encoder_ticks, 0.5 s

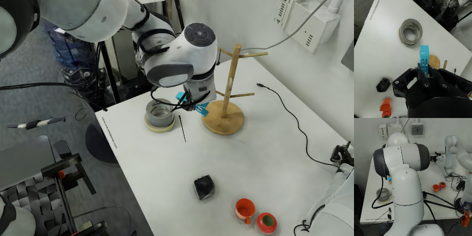R joints 9 26 -1 -117 26 151 47, 629 106 168, 15 22 -96, 85 47 23, 23. Camera 288 -407 865, 29 55 -78, 88 -47 0
2146,2345,2037,712,2340,3771,2582,23

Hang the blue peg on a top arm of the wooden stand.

2088,2324,2061,766,2494,3626,2722,0
